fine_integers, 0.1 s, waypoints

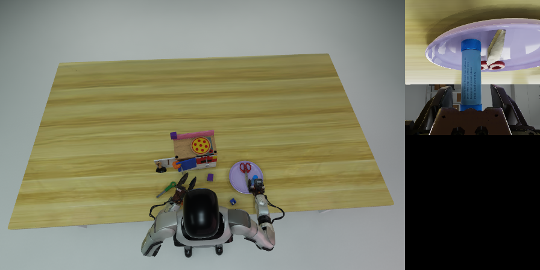R 239 -292 69, 86 -2 -51, 3 100 0, 44. L 212 45 264, 73 -55 40, 22 74 63, 39. Camera -110 -7 1299, 46 -1 -89, -4 -100 -1
23950,-29163,6902,286,21084,-147,4406,21154,4528,26369,7500,8886,988,3908

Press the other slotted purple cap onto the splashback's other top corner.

21650,-29032,8798,318,20928,-130,4564,21714,3206,22989,11093,7908,2453,4036
